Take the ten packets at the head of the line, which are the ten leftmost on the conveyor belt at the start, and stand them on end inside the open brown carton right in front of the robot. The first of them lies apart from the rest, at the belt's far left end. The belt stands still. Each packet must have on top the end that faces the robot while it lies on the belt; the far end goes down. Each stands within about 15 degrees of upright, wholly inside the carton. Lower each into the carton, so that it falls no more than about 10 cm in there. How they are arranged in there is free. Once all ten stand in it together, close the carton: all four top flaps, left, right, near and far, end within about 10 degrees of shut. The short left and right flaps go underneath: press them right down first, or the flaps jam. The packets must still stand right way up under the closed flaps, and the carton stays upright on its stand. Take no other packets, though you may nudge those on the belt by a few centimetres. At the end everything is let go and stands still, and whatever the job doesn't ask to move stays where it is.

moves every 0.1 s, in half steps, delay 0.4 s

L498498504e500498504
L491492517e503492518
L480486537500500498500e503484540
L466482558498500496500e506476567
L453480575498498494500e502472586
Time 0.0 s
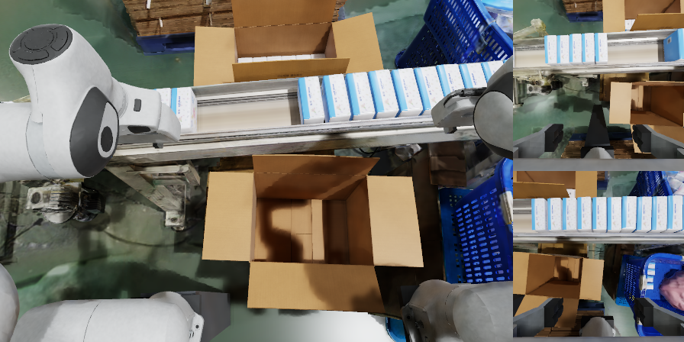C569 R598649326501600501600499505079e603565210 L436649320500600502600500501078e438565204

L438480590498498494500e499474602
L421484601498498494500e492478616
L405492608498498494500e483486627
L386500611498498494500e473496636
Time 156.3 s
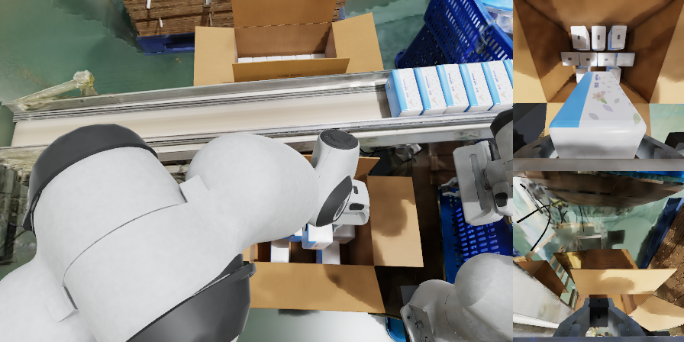C569 R617722317437577502497500400000e625572283 L530708289498592461600501496049e473570260

hold
hold
hold
hold
hold
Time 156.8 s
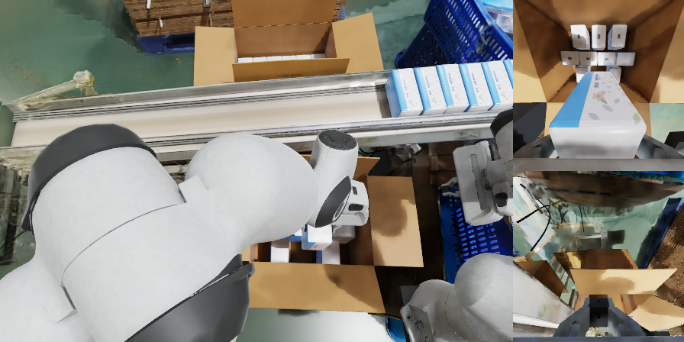C569 R617722317437577502497500400000e625572283 L530708289498592461600500496049e472570260

L500524500
L502550500
L502568498
L506566498
L504556494
L503558492
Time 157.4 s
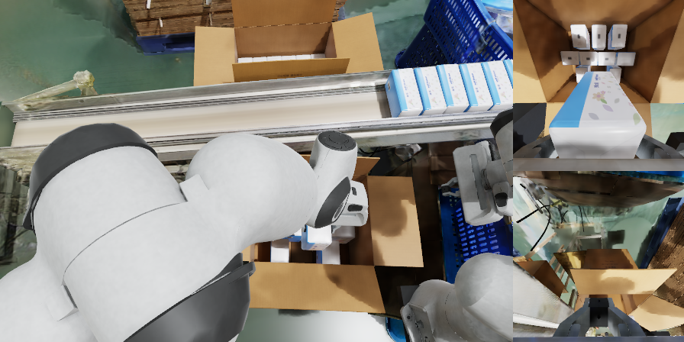C569 R617722317437577502497500400000e625572283 L530712289498592461600501496049e474572262

L501562488
L503562488
L503560488
L503560490
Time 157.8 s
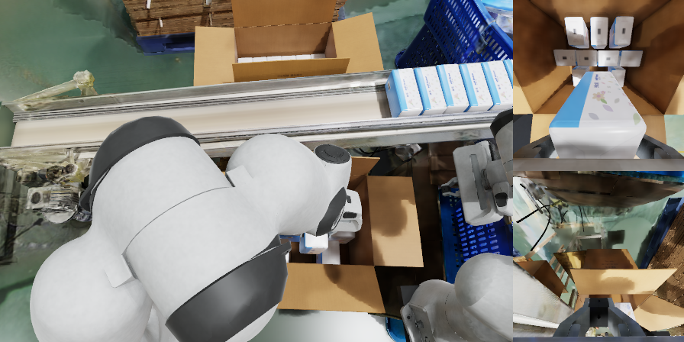C569 R617722317437577502497500400000e625572283 L530723288498592461600501496049e481578267

L503560492
L504560494
L504560496
L502562498
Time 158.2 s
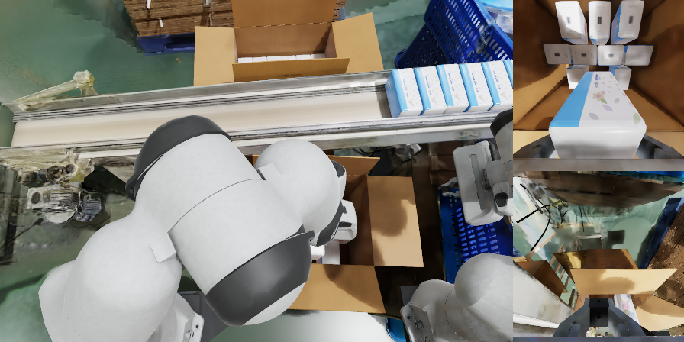C569 R617722317437577502497500400000e625572283 L530735285498592461600501496049e488586271

L502562502
L502564502
L504562502
L502562500
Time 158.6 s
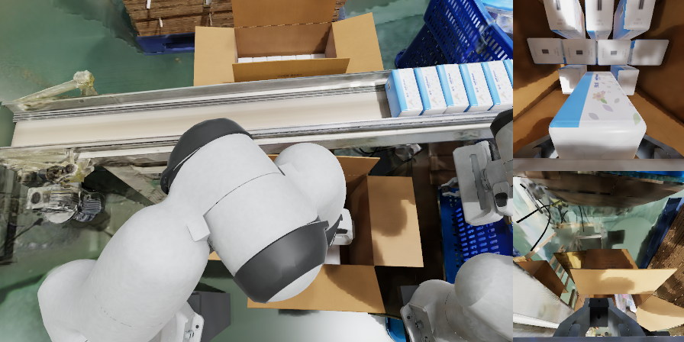C569 R617722317437577502497500400000e625572283 L530749283498592461600501496049e494597277

L502562502
L502562502
L502564500
L502562500
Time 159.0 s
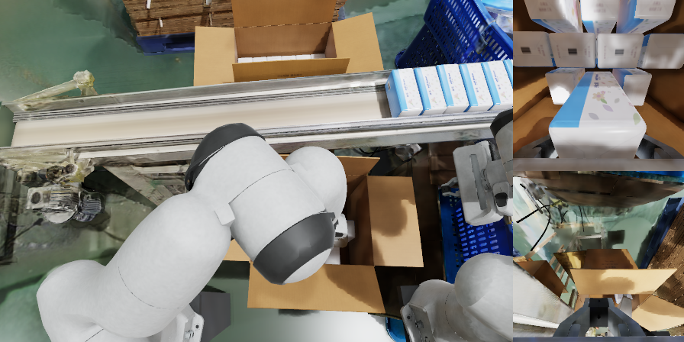C569 R617722317437577502497500400000e625572283 L530760284498592461600501496049e497607280

L502562498
L502562498
L502552500
L500542502
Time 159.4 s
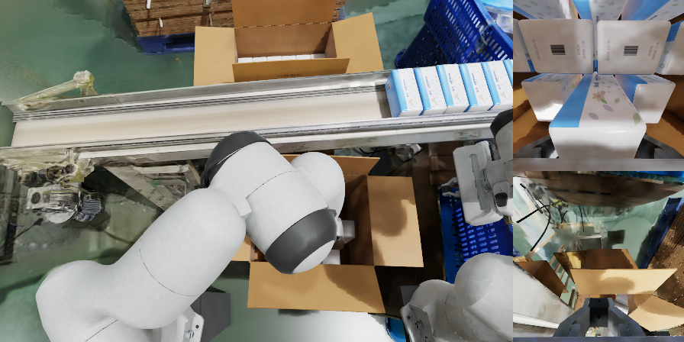C569 R617722317437577502497500400000e625572283 L530772283498592461600500496049e500618284

L500518502
L500506502e507506492
L500500500500500500519
L498500500500500502519
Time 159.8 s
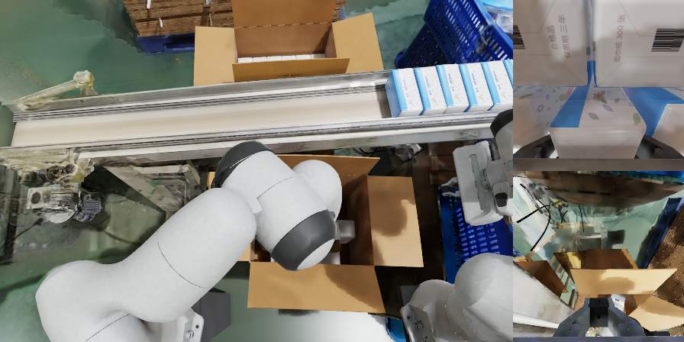C569 R617722317437577502497500400000e625572283 L530783283498592461600500496049e502628285

L498500500500502502513
hold
L499456510
L499414518
